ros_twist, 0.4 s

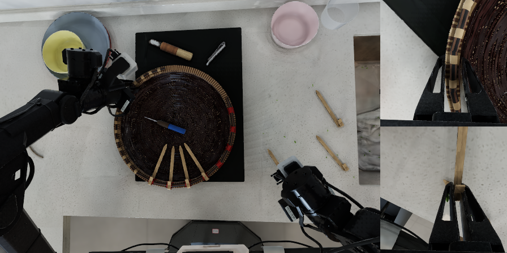R 172 -206 62, 16 8 -98, 48 -88 0, 7. L 454 181 47, 31 -35 -88, -75 -66 0, 14. Camera 297 -26 706, 6 9 -99, -6 -99 -10

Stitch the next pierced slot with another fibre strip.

right_twist: {linear: {x: -0.035, y: 0.091, z: 0.001}, angular: {x: 0.00, y: -0.01, z: 0.39}}
right_gripper: {position: 0.000}
left_twist: {linear: {x: 0.000, y: 0.000, z: 0.000}, angular: {x: 0.00, y: 0.00, z: 0.00}}
left_gripper: {position: 0.000}
